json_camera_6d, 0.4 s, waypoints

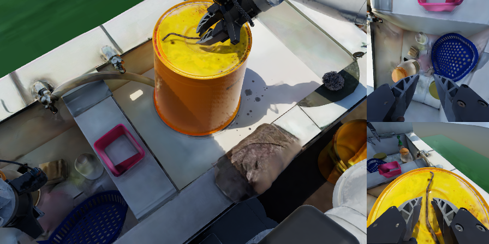R 46 -210 709, -71 34 62, -10 -92 39, 25. L -318 171 596, -15 27 95, 71 70 -9, 31. Camera 725, 0 -39 -92
{"right": {"position": [0.046, -0.210, 0.709], "rotation": [-0.698, -0.212, -0.684, -0.103, -0.915, 0.389], "gripper": 0.025}, "left": {"position": [-0.318, 0.171, 0.596], "rotation": [0.685, -0.667, 0.293, 0.714, 0.695, -0.085], "gripper": 0.031}}

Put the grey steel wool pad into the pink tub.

{"right": {"position": [0.089, -0.221, 0.672], "rotation": [-0.696, -0.223, -0.683, -0.078, -0.922, 0.380], "gripper": 0.035}, "left": {"position": [-0.318, 0.171, 0.596], "rotation": [0.684, -0.667, 0.295, 0.714, 0.695, -0.085], "gripper": 0.032}}
